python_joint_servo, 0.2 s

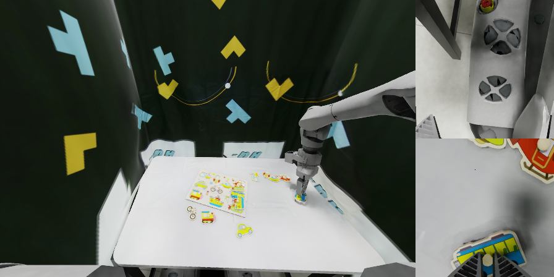R joints 44 -44 -152 -76 82 -60 33, 299 -458 36, -18 -10 -98, 51 -86 -1, 10. L joints 150 2 0 -146 -14 51 10, -117 216 -151, 24 -1 -97, 12 -99 4, 119. Base. Camera -118 24 598, 86 -1 -51, -1 -100 1
right.servo_j([0.763, -0.768, -2.650, -1.322, 1.440, -1.054, 0.580])
right.gripper.move(0.010)
left.servo_j([2.621, 0.029, -0.002, -2.540, -0.247, 0.883, 0.179])
left.gripper.move(0.119)
base.move(0.000, 0.000, 0.000)

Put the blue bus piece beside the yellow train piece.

right.servo_j([0.803, -0.770, -2.659, -1.337, 1.429, -1.069, 0.601])
right.gripper.move(0.003)
